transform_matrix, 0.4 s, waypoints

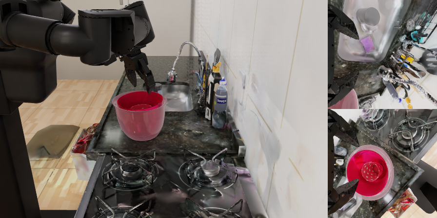R 372 11 317, 19 12 -97, -60 80 -2, 95. L 381 404 228, 64 -32 -69, 12 -85 51, 94. Camera 457 -1094 747, -1 91 -41, 100 1 0
right matrix: -0.777 -0.601 0.189 0.372 -0.588 0.799 0.123 0.011 -0.225 -0.016 -0.974 0.317; gripper: 0.095
left matrix: 0.755 0.119 0.644 0.381 0.408 -0.854 -0.321 0.404 0.512 0.506 -0.694 0.228; gripper: 0.094

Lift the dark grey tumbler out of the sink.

right matrix: -0.776 -0.600 0.194 0.372 -0.587 0.800 0.126 0.010 -0.231 -0.017 -0.973 0.317; gripper: 0.094
left matrix: 0.837 0.173 0.519 0.370 0.148 -0.985 0.089 0.520 0.527 0.002 -0.850 0.188; gripper: 0.095
